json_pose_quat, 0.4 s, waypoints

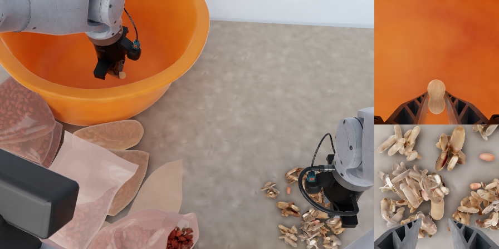R 424 -289 48, 0 0 -100, 91 42 0, 27. L 558 271 54, 13 2 -99, -99 -9 -14, 17. Camera 1 -166 856, 51 23 -83, 41 -91 0
{"right": {"position": [0.424, -0.289, 0.048], "rotation": [0.000, 0.539, 0.842, 0.001], "gripper": 0.027}, "left": {"position": [0.558, 0.271, 0.054], "rotation": [0.053, -0.735, 0.674, -0.043], "gripper": 0.017}}

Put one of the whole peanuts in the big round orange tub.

{"right": {"rotation": [0.001, 0.540, 0.842, 0.001]}, "left": {"position": [0.559, 0.271, 0.039], "rotation": [0.053, -0.735, 0.675, -0.043], "gripper": 0.012}}
